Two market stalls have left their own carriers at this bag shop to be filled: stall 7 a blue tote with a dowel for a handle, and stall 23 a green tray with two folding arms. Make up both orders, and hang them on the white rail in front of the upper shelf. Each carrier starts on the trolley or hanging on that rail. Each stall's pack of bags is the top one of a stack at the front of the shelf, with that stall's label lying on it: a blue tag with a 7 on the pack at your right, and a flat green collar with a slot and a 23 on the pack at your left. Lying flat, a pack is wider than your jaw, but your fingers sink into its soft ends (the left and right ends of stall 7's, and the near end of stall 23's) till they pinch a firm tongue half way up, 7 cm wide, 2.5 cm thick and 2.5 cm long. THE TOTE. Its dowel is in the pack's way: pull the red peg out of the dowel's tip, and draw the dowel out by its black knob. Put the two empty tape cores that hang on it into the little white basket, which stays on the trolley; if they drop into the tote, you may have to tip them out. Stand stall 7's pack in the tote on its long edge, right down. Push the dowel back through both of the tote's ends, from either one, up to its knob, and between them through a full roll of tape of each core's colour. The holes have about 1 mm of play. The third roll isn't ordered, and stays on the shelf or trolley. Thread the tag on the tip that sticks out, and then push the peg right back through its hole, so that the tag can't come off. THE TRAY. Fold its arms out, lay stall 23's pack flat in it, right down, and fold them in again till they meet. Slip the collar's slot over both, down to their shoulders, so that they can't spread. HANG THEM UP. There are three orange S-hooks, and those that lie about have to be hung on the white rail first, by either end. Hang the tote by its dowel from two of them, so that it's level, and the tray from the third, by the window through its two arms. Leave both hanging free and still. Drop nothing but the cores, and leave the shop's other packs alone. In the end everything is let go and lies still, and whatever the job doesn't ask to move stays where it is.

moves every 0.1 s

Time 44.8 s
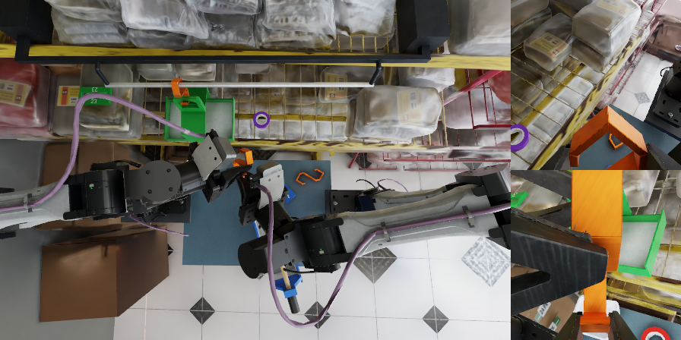C583 R489638262446541574583542537013 L492626268583542536547482413046

L500500500499500500518
R501502501
R503505501501500497490
R503505501501500497490
R503505501501500497490
R503505501501500497490
R503505501501500497490
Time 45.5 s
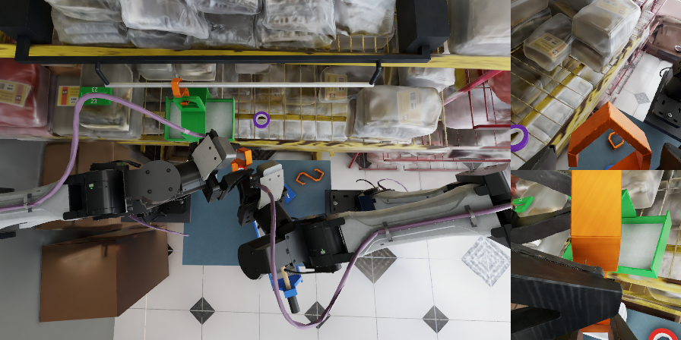C583 R488637262445540574582544537013 L492626268583542536547482414055

R502505501501500497490
R502504500
R501504500
R501503500
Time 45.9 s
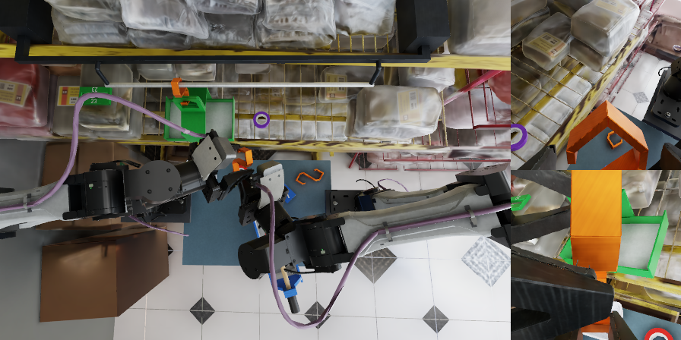C583 R489637262446540574583542537013 L492626268583542536546481413055

R500503500
R500503500
R500502500
R500503500
R500503500
R500502500
hold
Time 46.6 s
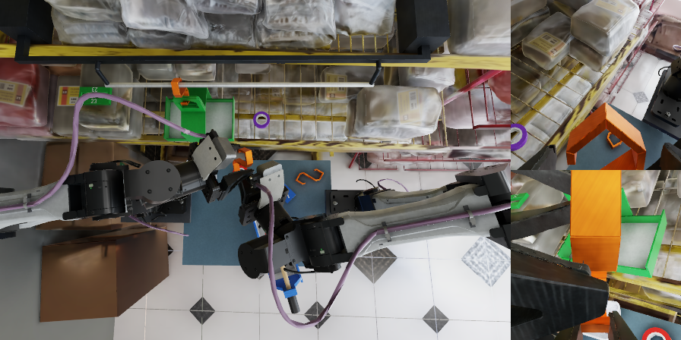C583 R489638262446541574583541537013 L492626268583542536546481413055

hold
hold
R509504504 L494498498
R518508508 L488496496
R532507518503504496490 L480493493
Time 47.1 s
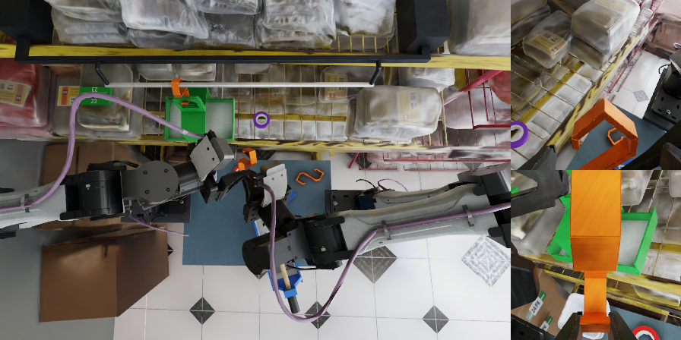C583 R493642264448542575585538538013 L491626267584542535546481413055

R539497525505507494490 L475489490
R550490535509512490490 L477491492
R562489544513516485490 L480496495501498503500
R572489548515520482490 L488504500501497504500
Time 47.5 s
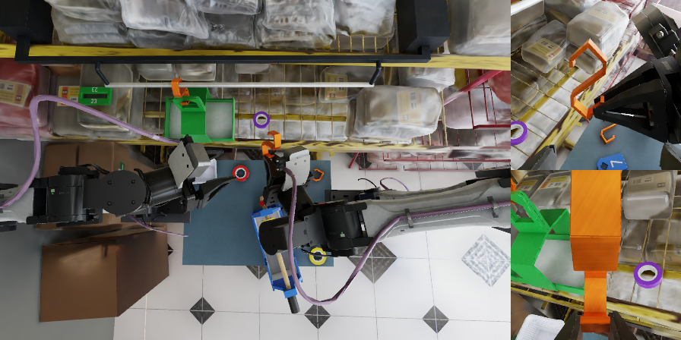C583 R507640275462540583592527529013 L484620264586539534544480412055

R575487548515522481490 L492507502500497504500
R572487543515522481490 L495506503500497503500
R569488538514522481490 L497504503500497502500
R556490527511517485490 L498502503
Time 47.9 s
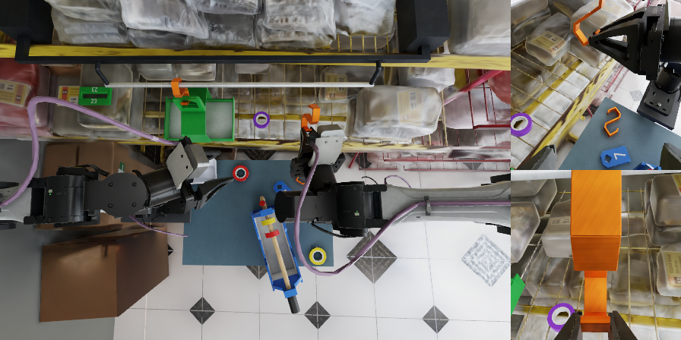C583 R527637288489534593599507509013 L483621264584541535546481413055

R543490519508513488490 L499501502
R527491510506507493490 L499501502
R516493505504504497490
R509495502503502498490
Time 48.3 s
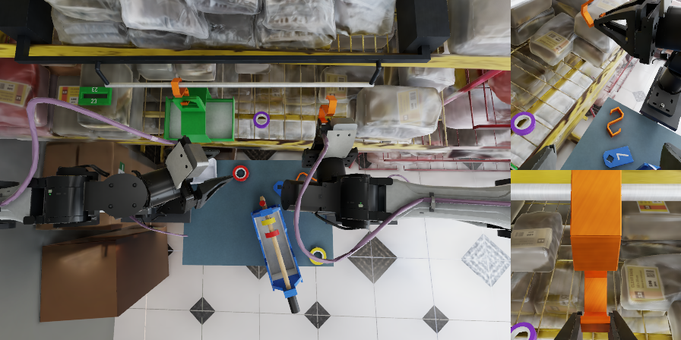C583 R535636292499531595600500501013 L483621264583541536547481414055

R507495501
R506496501
R505496501
R504496501
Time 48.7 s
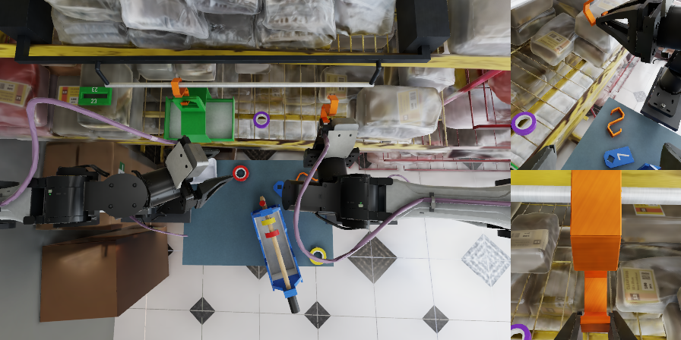C583 R536636292500530596600498501013 L483621264583541537547481414055

R503497501
R502497500
R500498500
hold
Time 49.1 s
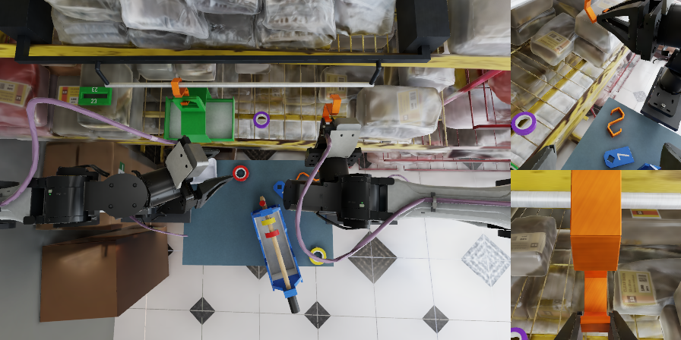C583 R536635292501529596600498500013 L483621264583541537547481414055

hold
hold
R498499503
R497499506
R497499509
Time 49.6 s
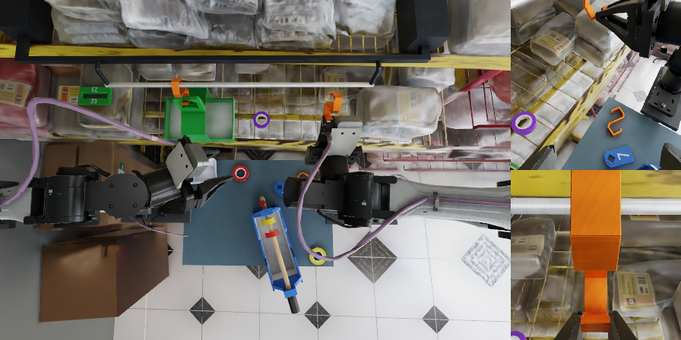C583 R537634293502528596600499498013 L483621264583542537547481414055

R496500511
R495502512499497499490
R493503513499496499490
R492505513498496500490
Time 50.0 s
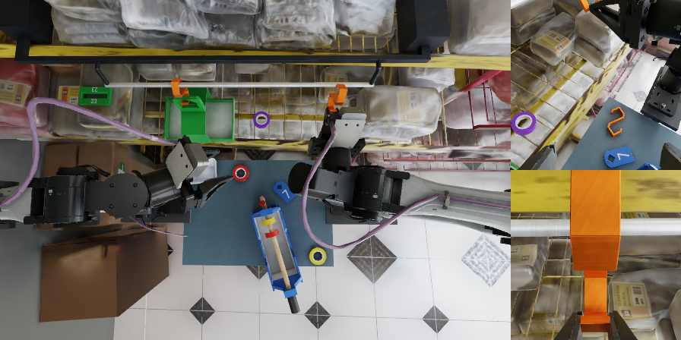C583 R539634297504526596600498496013 L483621264583542537547481414055

R489505513497495500490
R488507512497495501490
R488509510497494501490
R488511509498494502490
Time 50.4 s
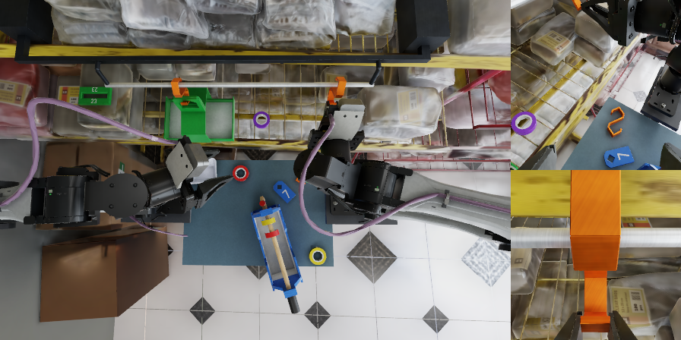C583 R539635301505527596600497496013 L483621264583542537547481414055

R488512508498494502490
R488513507498495503490
R488513506498495503490
R488514504498495503490
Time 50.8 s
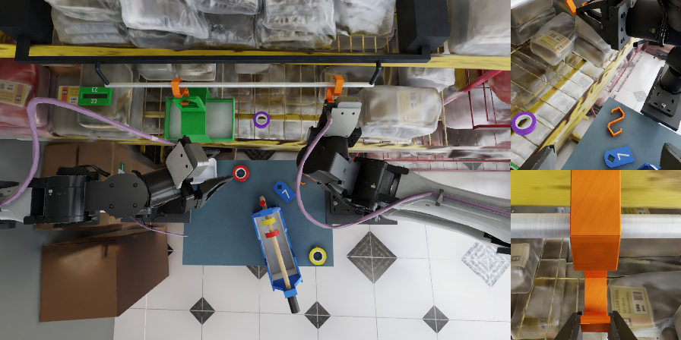C583 R539638303505527596600496496013 L483621264583542537547481414055

R488515502498495503490
R489511501498495503490
R489508501498495503490
R490505501499496503490
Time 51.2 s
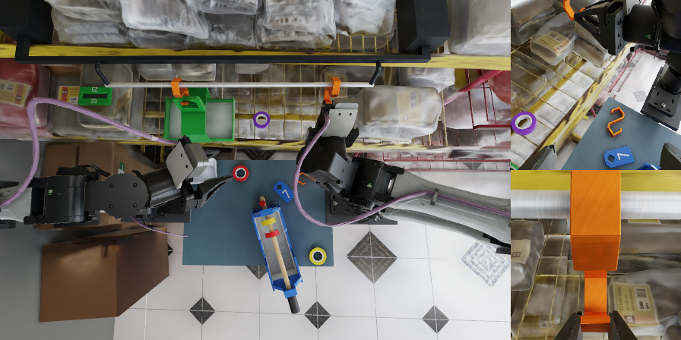C583 R539640304504527596600497497013 L483621264583542537547481414055

R490505500499496502490
R491505500498496502490
R492505500498496502490
R493504500498496502490
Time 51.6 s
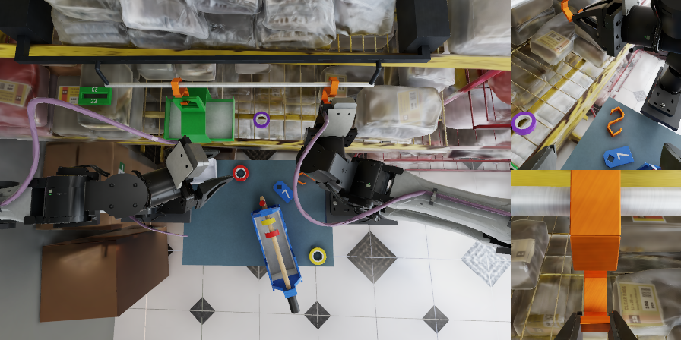C583 R537641304502528596600498498013 L483621264583542536547481414055

R495503500499497501490
R497501500
hold
hold
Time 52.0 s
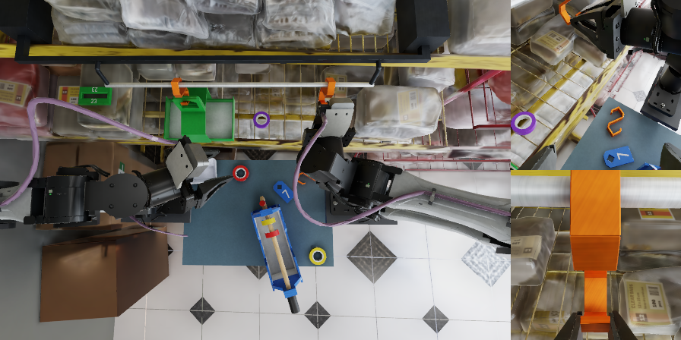C583 R536642304500529596600499501013 L483621264583542536547481414055

hold
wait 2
R501500500500501500521
R501500500500501500521
R501500500500501500517
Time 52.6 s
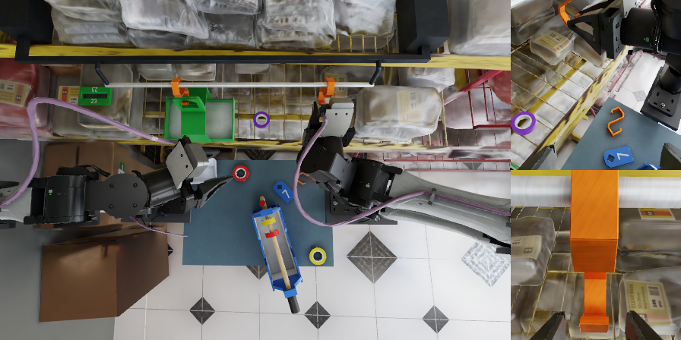C583 R536642304500529596600499501032 L483621264583542536547481414055

hold
hold
hold
hold
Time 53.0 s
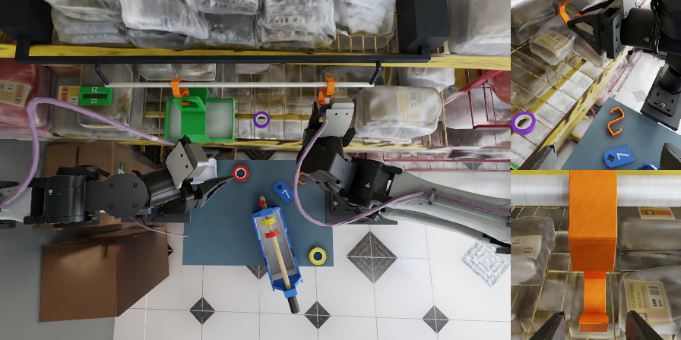C583 R536642304500529596600499500033 L483621264583542536547481414055

hold
hold
R500498500
R500497500
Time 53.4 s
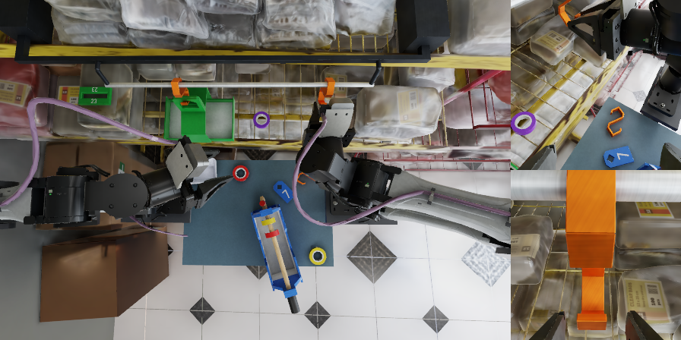C583 R537642304501529596600498500033 L483621264583542536547481414055

R499497500
R499497500
R499497500
R499497500
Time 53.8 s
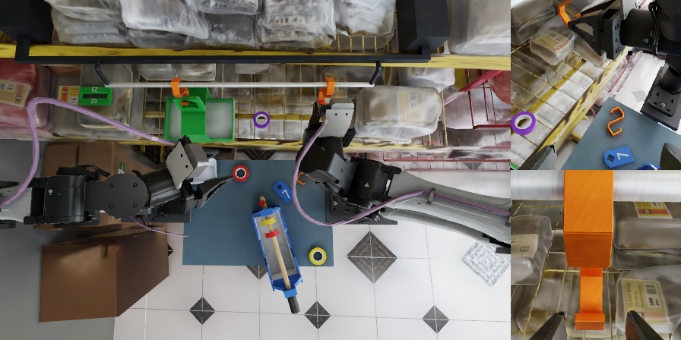C583 R537642304501529596600498500033 L483621264583542536547481414055

R499497500
R499498500
hold
hold
hold
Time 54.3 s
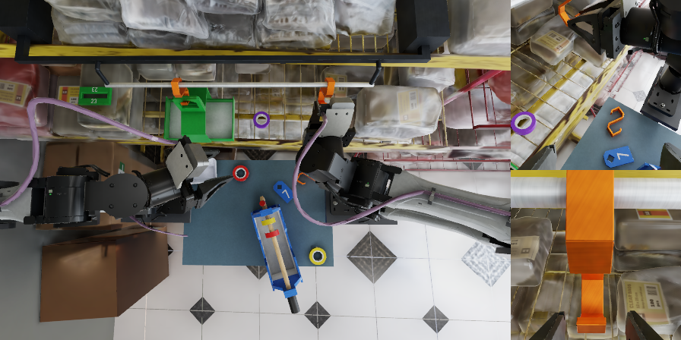C583 R537642304501529596600498500033 L483621264583542536547481414055

R503503492499501500525
R507505483499502499525
R507504477499502500513
R508503476
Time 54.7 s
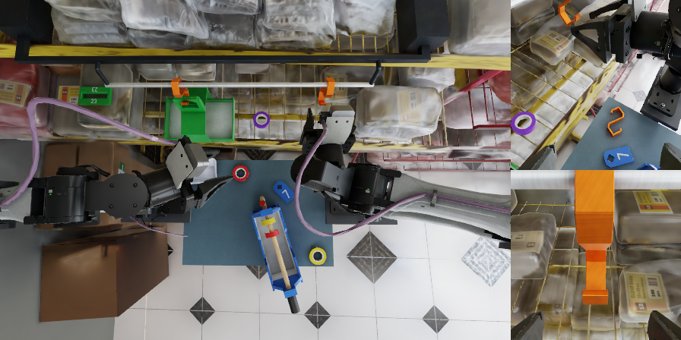C583 R536642299500530595600500501057 L483621264583542536547481414055

R509502478500503499500
R511502480501503499500
R509504482500501496500
R506505484499500493500
